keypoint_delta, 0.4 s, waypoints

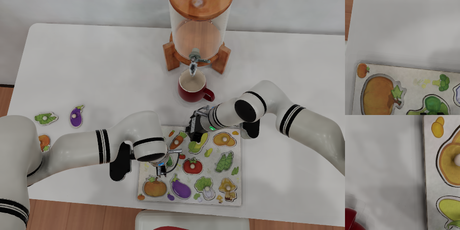R 8 820 194, -40 92 6, -14 0 -99, 0. L -72 814 99, 0 100 0, -6 0 100, 18. Camera 836, -5 96 28, 100 5 0

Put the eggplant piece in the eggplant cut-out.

R501501499503502499503502499 L497492499501501497500501506
